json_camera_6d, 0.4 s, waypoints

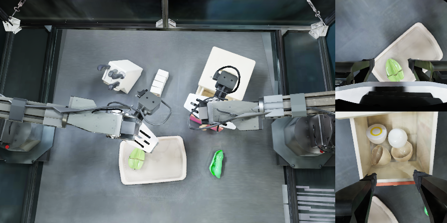R 129 6 797, 12 0 99, 90 42 -11, 47. L -84 75 772, 17 18 97, 81 54 -24, 60. Camera 894, -1 -25 -97
{"right": {"position": [0.129, 0.006, 0.797], "rotation": [0.422, -0.905, -0.051, 0.899, 0.425, -0.107], "gripper": 0.047}, "left": {"position": [-0.084, 0.075, 0.772], "rotation": [0.569, -0.821, 0.056, 0.805, 0.542, -0.241], "gripper": 0.060}}

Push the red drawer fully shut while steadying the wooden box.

{"right": {"position": [0.119, 0.025, 0.792], "rotation": [0.397, -0.902, -0.173, 0.903, 0.417, -0.101], "gripper": 0.046}, "left": {"position": [-0.055, 0.020, 0.768], "rotation": [0.683, -0.725, -0.092, 0.664, 0.668, -0.335], "gripper": 0.062}}
